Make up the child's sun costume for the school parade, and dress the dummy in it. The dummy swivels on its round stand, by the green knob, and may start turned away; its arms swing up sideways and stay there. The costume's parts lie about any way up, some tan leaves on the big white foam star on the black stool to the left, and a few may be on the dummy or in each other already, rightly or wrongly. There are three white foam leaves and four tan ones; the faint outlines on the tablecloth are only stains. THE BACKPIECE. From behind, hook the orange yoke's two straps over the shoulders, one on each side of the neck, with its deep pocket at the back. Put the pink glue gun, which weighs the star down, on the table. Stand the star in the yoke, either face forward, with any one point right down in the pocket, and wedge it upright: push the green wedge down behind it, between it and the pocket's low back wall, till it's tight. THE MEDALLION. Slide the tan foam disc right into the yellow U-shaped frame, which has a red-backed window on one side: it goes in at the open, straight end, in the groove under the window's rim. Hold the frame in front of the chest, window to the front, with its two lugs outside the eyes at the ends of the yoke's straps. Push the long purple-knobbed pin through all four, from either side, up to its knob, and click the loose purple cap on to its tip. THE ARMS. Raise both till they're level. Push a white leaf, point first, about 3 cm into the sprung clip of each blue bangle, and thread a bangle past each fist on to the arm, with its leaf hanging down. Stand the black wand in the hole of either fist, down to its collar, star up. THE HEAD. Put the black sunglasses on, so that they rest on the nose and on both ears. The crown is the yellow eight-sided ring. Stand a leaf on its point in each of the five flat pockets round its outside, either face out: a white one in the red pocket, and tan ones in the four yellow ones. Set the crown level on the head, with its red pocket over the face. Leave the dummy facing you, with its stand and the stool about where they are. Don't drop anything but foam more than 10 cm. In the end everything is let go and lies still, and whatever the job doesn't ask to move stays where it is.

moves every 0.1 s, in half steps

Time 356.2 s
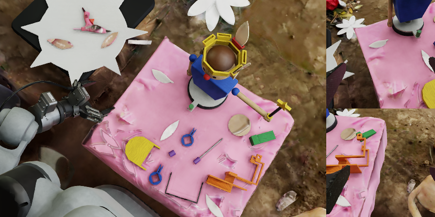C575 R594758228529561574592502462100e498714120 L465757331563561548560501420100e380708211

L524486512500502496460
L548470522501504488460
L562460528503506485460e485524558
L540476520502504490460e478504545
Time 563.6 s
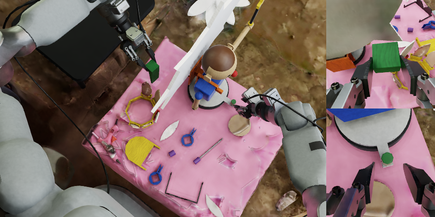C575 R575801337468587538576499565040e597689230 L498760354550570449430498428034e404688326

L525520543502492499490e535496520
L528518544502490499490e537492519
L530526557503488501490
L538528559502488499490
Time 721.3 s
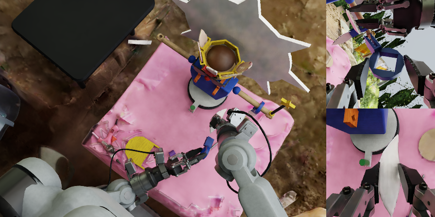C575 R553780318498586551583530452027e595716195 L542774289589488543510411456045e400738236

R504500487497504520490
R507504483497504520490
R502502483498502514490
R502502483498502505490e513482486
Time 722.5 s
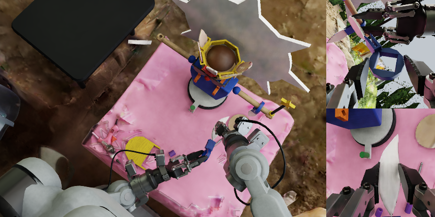C575 R555778311492586551577538449027e598712187 L543773286590487541507411455045e400738236

R472502476498496505490 L495508516
R469504475498494505490e506492490 L494508519
R500500500500500500490 L494508519
R500500500 L495508521
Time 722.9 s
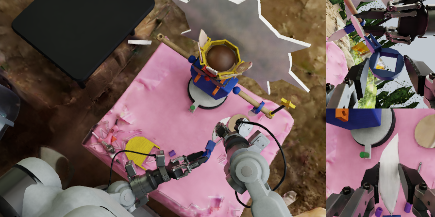C575 R555777310492585551577538449027e599711186 L543773286590487541507411455045e400738236

R496500497 L495508521
R495502494 L493508517
R495502494 L493508517
R495502494 L493508517
R496504500 L493508517
R496506505 L493508517
R497508506497498504490 L495508516
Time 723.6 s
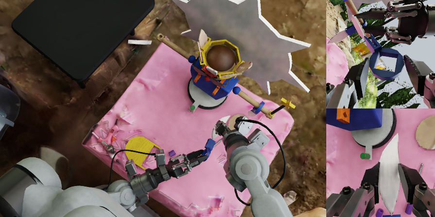C575 R555778312492586551577538449027e599711188 L543773287590487542508411455045e400738236

R494508505496496505490 L495506512
R494506505495496503490 L496504509
R492504506 L497502506
R491506505496498502490 L497504504
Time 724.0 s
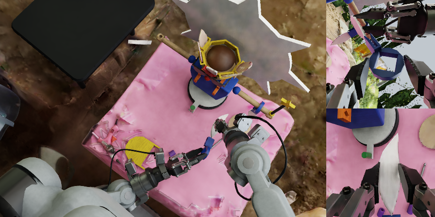C575 R554779313489587549577538449027e598711190 L542774288589488543509411456045e400738236

R494504501
R496502500e504492507
R496500497e505492504
hold
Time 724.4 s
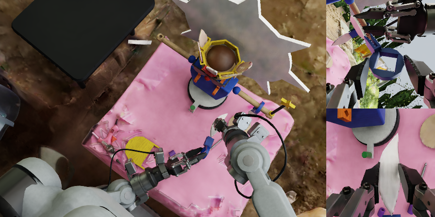C575 R554779314489587548577538449027e599711192 L542774289589488544509411456045e400738236

R498502496
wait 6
R499498503
R502498508
R504498512
R504498512
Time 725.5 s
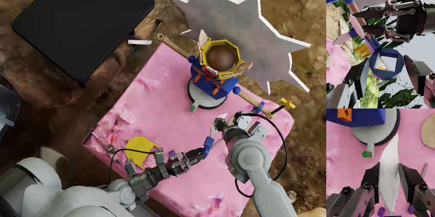C575 R554779314488587548577538449027e599711192 L542774289589488543509411455045e400738236

R504498507
R503498505e504492507
R503498505e504492507
R505498504
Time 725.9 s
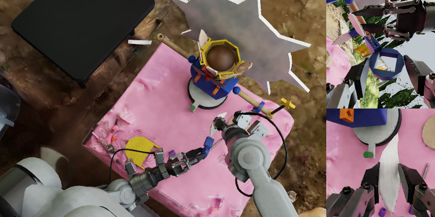C575 R553779315488587548577538450027e599710193 L542774289589488543509411455045e400738236

R506498503
R505498502
R505498502
R505500502
R505500502
R505500502
R505498502
R504498503
R504500503
R504500503
R504498503
R504498503
R504498503
R504498503
R504498503
hold
R502500499497498495490
R500500496493496490490
R491498496494496492490
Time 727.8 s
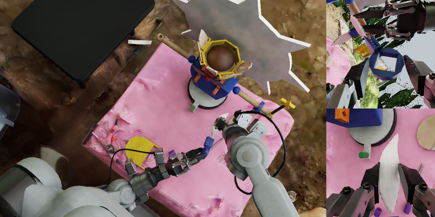C575 R555779314492589545579533449027e599709195 L542774289589488543509411455045e400738236

R490498494497496495490
R490498489
R489498488
R491498487
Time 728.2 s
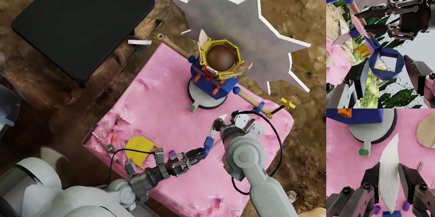C575 R553778313493589544581531450027e600709195 L542774289589488543509411455045e400738236

R492500484e508488494
R488500481e507488492
R488498481
R486500482
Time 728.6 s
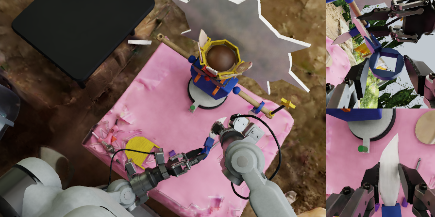C575 R552778310493589544581531450027e601707194 L542774288589488543509411456045e400738236

R489500483
R490500485
R490500485
R490502485
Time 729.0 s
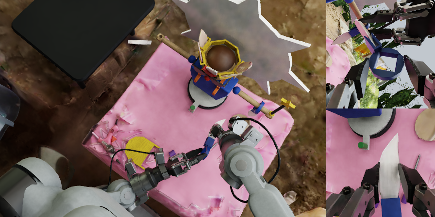C575 R552777308493589544581531450027e601707192 L542774288589488543509411456045e400738236

R490502485
R490502489
R492502493
R493502495
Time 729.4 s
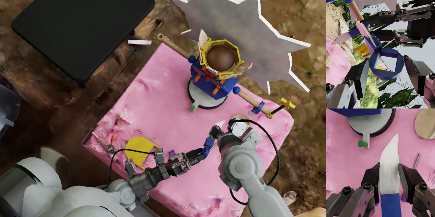C575 R551777307493589544581531450027e601707192 L542774288589488543509411456045e400738236

R493502495
R493502495
R495504496
R495504496
R496502497
R496502497498500501522
R496502497498500501522
R496502497498500501519
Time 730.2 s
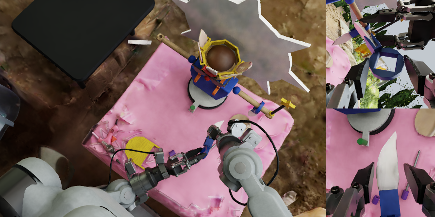C575 R551778306493590544580531449044e601707191 L542774289589488543509411456045e400738236

R498500501500500500506
hold
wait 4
R502486495
R502474487
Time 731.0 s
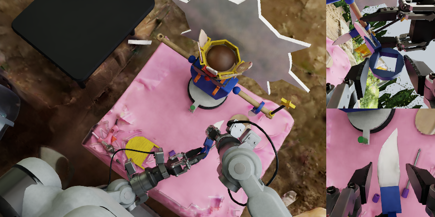C575 R550777305492590543581531450047e601707191 L542774289589488543509411455045e400738236

R507456483 L483498524492492506490
R510446481 L468496551486484512490
R510448484 L462488553488482511490
R505470493 L462488553488482511490
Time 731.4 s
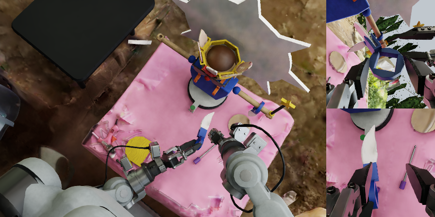C575 R550769301492590543580531449047e603703188 L537774297585499553521409465045e396735234

R504488500 L458490558487482514490
R505496502 L462488553489484510490
R505496502 L462488553489484510490
R505496502 L460494557486482512490
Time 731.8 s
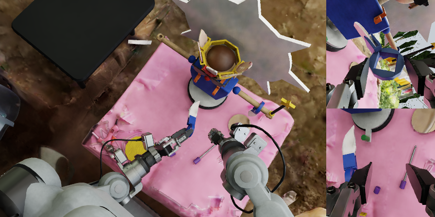C575 R550768301492590543580531450047e603703188 L529774308577512562533408477045e392732233

R505496502 L461488559488482511490
R504498500 L461488559485486510490
L460492562482488509490
L458488567484488508490
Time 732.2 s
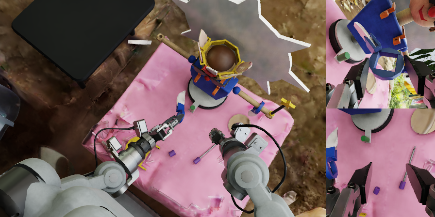C575 R551768301492590544580531449047e603703188 L521775320569527567542410492045e389730234

L475488542491492505490
L476490544490494503490e498498501
L470498554482494505490e497500506
L456490572482492505490
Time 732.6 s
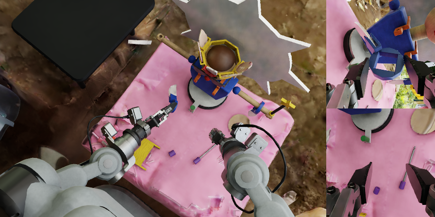C575 R551768301493590544580531449047e603703187 L516775328566536566545411503045e388730235

L475486547492494502490
L476490549491496500490
L470500554480498501490
L458494576481496503490
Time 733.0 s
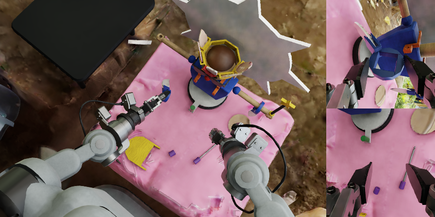C575 R551768301493590544580531449047e603703187 L510776337563545563547413515045e387730240

L475488551492498502490
L477492550489498501490
L471502556479500499490
L459494578479498499490
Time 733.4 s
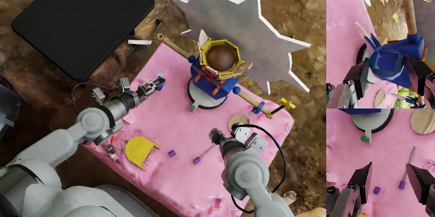C575 R551768301493590544580531449047e603703187 L505776348563554556547416528045e386730248

L470496554489498501490e506506524
L473496552489498501490e509508527
L469506557479500499490
L458498579479498499490
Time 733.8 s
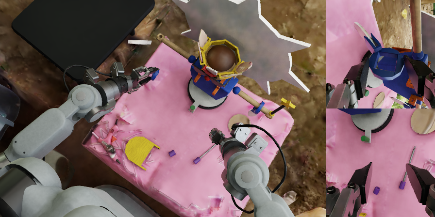C575 R551768301493590544580531449047e603703187 L499777358564561548547421539045e387730256

L469498557489498501490
L473500552488498502490
L470506554478500500490
L458498579479498499490
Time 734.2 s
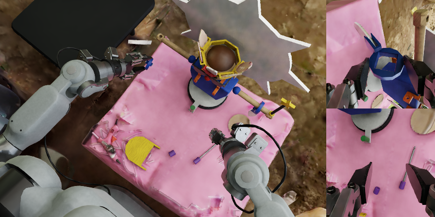C575 R551768301493590544580531449047e603703187 L494777368564567539547427549045e388730267

L471498556489496501490
L477500555485498501490
L481504559474502498490
L477500573479500499490
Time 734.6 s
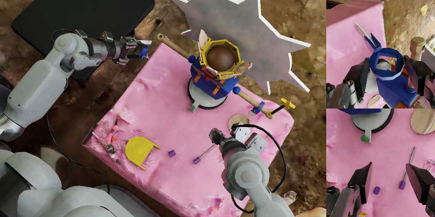C575 R551768301493590544580531449047e603703187 L490777378564571529547434559045e392728280

L498502564477504499490e554504578
L517502554474508498490e572510582
L522494556479506495490
L524496542484504495490
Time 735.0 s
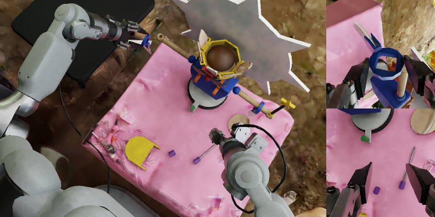C575 R551768301493590544580531449047e603703187 L492777388566574514550443566045e403728294

L519502528486504498490
L518500522489504497490e550502535
L516500519492504497490e545504526
L516500514492502497490
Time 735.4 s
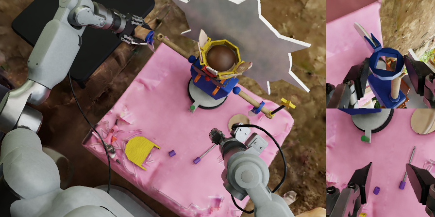C575 R551768301493590544580531449047e603703187 L495777392567574506551448568045e411728302

L511496512495502498490
L511500508495502498490
L513502507495502498490
L513500507495502498490
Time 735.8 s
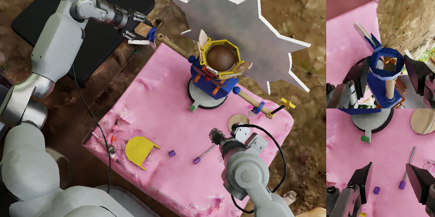C575 R551768301493590544580531449047e603703187 L497777394568574503552450569045e414727305

L512500505495502498490
L506502503
L504502500
L504502498
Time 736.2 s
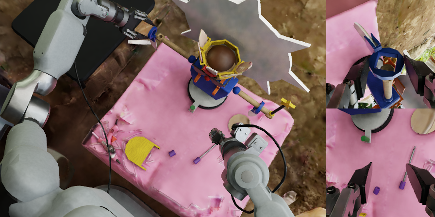C575 R551768301493590544580531449047e603703187 L498777395568573501552451570045e416726307

L504502498
L503502496
L503502496
L504502498
L504502498
L503502496
L503502496
L503502496
L504502498
L504500498
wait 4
L507502496
L510500493499502498490
L511500492
L511500494
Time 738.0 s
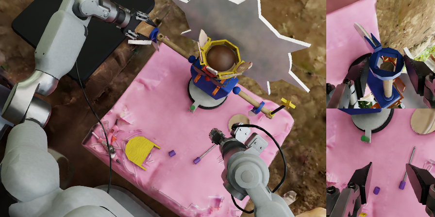C575 R551768301493590544580531449047e603703187 L499777394569573500552451570045e416726307

L512500494
L511500492
L511500492
L510502493
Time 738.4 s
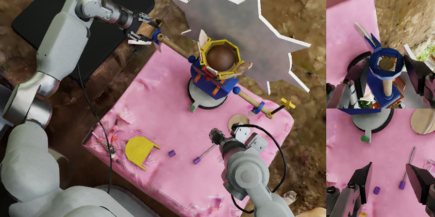C575 R551768301493590544580531449047e603703187 L502777392569573500552451570045e417727306

L510500493
L510500493
L511500492
L515500490
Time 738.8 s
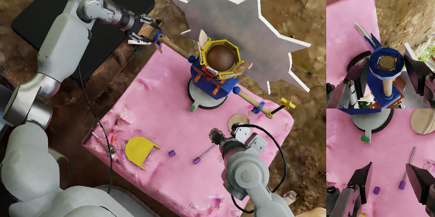C575 R551768301493590544580531449047e603703187 L502777391568573500552451570045e417728306

L515500490
L511500492
L510500493
L511500492
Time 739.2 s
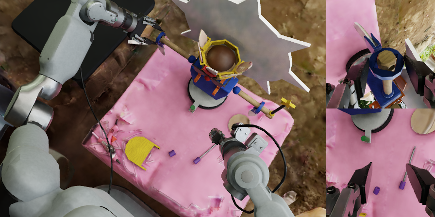C575 R551768301493590544580531449047e603703187 L505777389568573500552451570045e417728305

L511500492
L511500492
L512500494
L512500494
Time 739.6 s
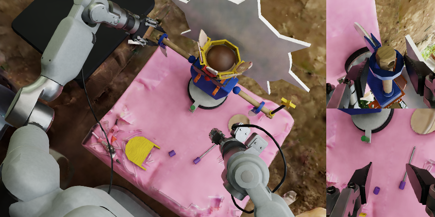C575 R551768301493590544580531449047e603703187 L507777388569573500552451570045e418729304

L511502492
L511502492
L511502492
L511500494
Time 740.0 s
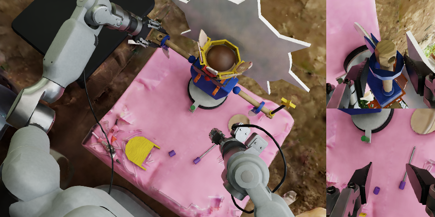C575 R551768301493590544580531449047e603703187 L509777386569573500552451570045e419730304

L510502493
L510502493e510510493
L511502492e512510494
L511500494
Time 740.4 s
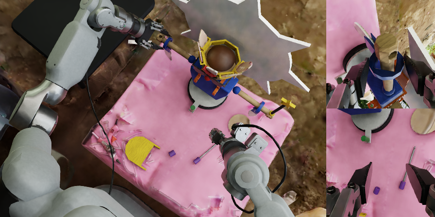C575 R551768301493590544580531449047e603703187 L512777385569573500552451569045e420731303

L509500495
L508502494
L504500495
hold
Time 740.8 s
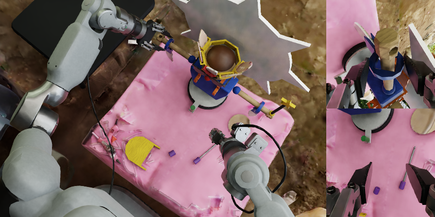C575 R551768301493590544580531449047e603703187 L513777384569573500552451570045e420732302

hold
hold
hold
L501500502499500498516
L501500502499500498516
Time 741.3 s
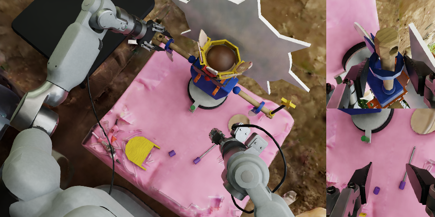C575 R551768301493590544580531449047e603703187 L513777384569573500552451570046e420732302

L499500503500500500514
L501498502500500500505
hold
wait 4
L484486499
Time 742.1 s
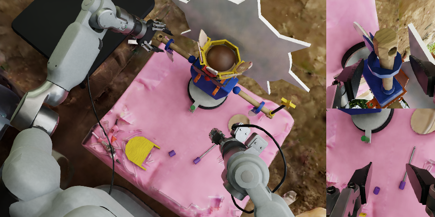C575 R551768301493590544580531449047e603703187 L513777384569572499552451570059e420732302

L469470501
L445452499503500501500
L435442491504502503500
L448476466510510506540
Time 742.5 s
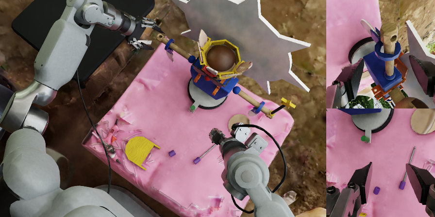C575 R551768301493590544580531449047e603703187 L503769382568573499554450568064e413730301

L470512448514516510540
L484534430514520513531
L485530431514520513512e445488472
L486532430513522511500e440480475
